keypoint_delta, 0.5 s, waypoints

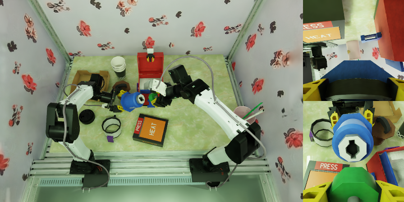R 6 725 428, -73 67 17, 14 -10 98, 44. L -141 830 459, 89 46 -2, 10 -14 99, 66. Camera 985, -1 87 49, 100 1 0

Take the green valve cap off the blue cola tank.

R544538492556538539548550453 L499496501494508462502500542
